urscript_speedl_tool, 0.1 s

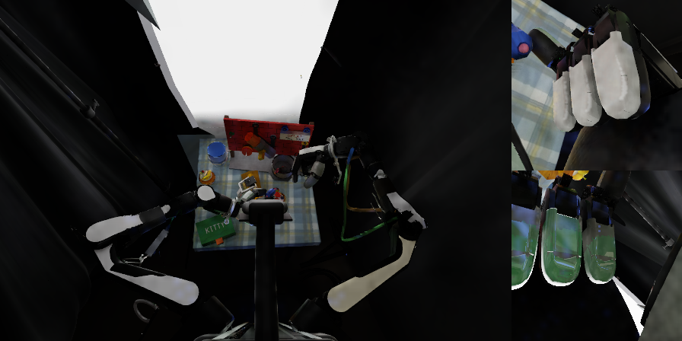R 147 866 414, -73 -2 -68, 57 -58 -59, 41, tips 49 111 70, 59 52 81, 27 85 -5, 45 78 -12, 57 81 -32. L 32 887 371, 38 70 60, 73 17 -67, 18, tips 37 -95 71, 40 -54 77, 18 -76 6, 34 -76 -8, 48 -75 -21. Camera 1076, -1 88 47, 100 1 0

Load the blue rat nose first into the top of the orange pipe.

speedl(in_tool([-0.035, -0.040, 0.050, -0.18, 0.52, -0.44]), a=5) # right
rq_move(128) # right
set_thumb([0.000, 0.000, 0.000]) # right
set_index([0.000, 0.000, 0.000]) # right
set_middle([0.000, 0.000, 0.000]) # right
set_ring([0.000, 0.000, 0.000]) # right
set_little([0.000, 0.000, 0.000]) # right
speedl(in_tool([0.007, 0.051, -0.016, 0.08, 0.63, 0.22]), a=5) # left
rq_move(255) # left
set_thumb([0.000, 0.000, 0.000]) # left
set_index([0.000, 0.000, 0.000]) # left
set_middle([0.000, 0.000, 0.000]) # left
set_ring([0.000, 0.000, 0.000]) # left
set_little([0.000, 0.000, 0.000]) # left
